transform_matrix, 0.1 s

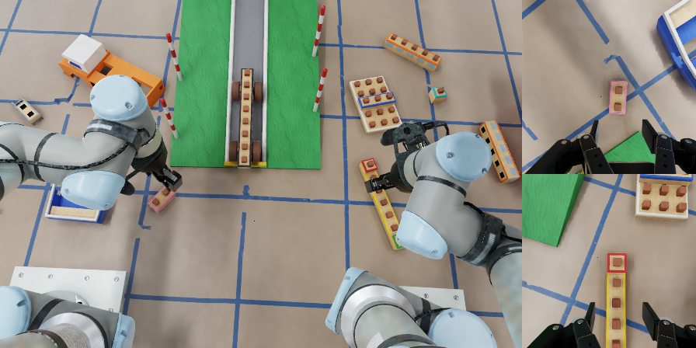R 342 -321 71, 24 8 -97, 32 -95 0, 62. L 312 183 95, -1 1 -100, 57 82 0, 59. Camera -4 -44 900, 39 1 -92, 5 -100 1
right matrix: 0.914 0.323 0.244 0.342 0.313 -0.946 0.081 -0.321 0.257 0.002 -0.966 0.071; gripper: 0.062
left matrix: -0.822 0.569 -0.015 0.312 0.569 0.822 0.013 0.183 0.019 0.002 -1.000 0.095; gripper: 0.059

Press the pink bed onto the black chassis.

right matrix: 0.914 0.323 0.245 0.342 0.313 -0.946 0.081 -0.321 0.258 0.002 -0.966 0.071
left matrix: -0.808 0.589 -0.008 0.304 0.589 0.808 0.009 0.189 0.012 0.003 -1.000 0.086; gripper: 0.060
